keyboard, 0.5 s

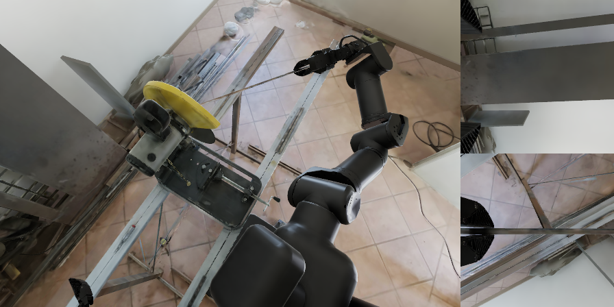R 290 836 710, -51 80 32, -33 -53 78, 9. L -475 733 -107, -65 24 72, 75 1 67, 105. Camera 1025, 0 93 36, 100 0 0

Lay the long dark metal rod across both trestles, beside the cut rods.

R> a10 f75 w69 e24 j4 x9
